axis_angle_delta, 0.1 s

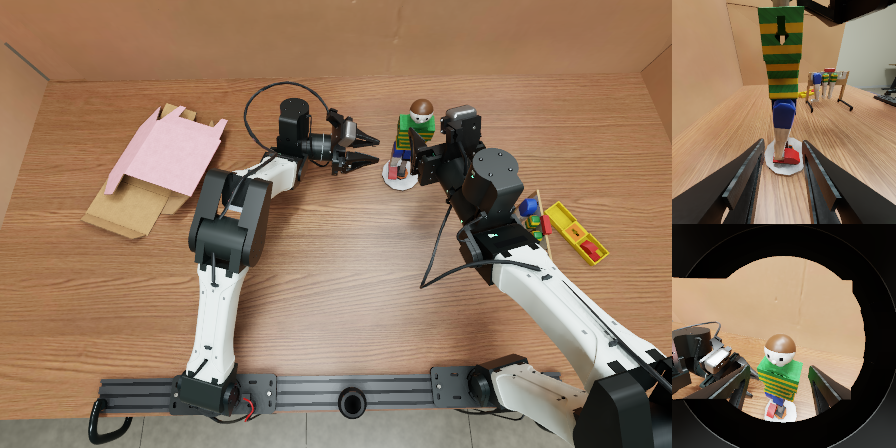R 426 -143 242, 95 24 -19, 25 -97 1, 66. L 475 -60 98, -8 -100 -6, -100 8 -3, 41. Camera 55 32 784, 35 -1 -94, -3 -100 0

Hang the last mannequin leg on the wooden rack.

right position: 0.0 0.1 0.3; rotation: 0.40 -0.90 0.20 0.5; gripper: 6.6
left position: -0.1 -1.2 -0.6; rotation: 0.33 0.94 0.00 1.6; gripper: 4.2
